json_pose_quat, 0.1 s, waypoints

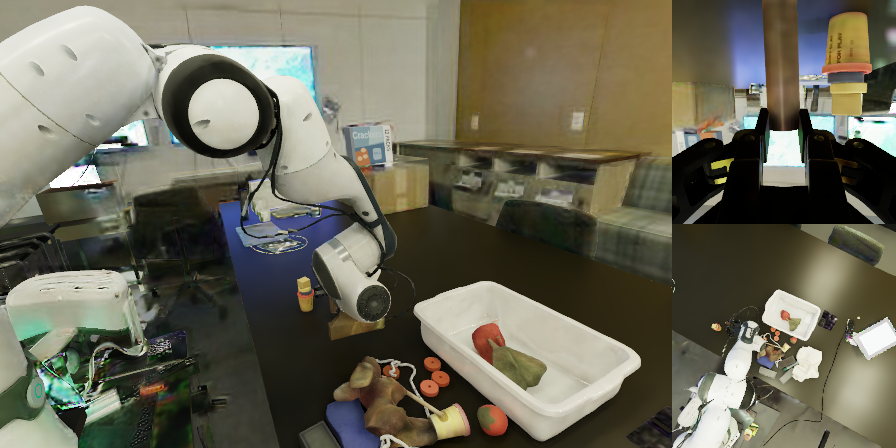R 577 343 104, 10 93 -36, -99 11 1, 24. Camera 290 -446 557, 35 88 -31, 92 -38 -6
{"arm": {"position": [0.577, 0.343, 0.104], "rotation": [0.421, -0.547, 0.616, 0.380], "gripper": 0.024}}

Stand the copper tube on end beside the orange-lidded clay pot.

{"arm": {"position": [0.590, 0.344, 0.105], "rotation": [0.430, -0.544, 0.607, 0.388], "gripper": 0.000}}
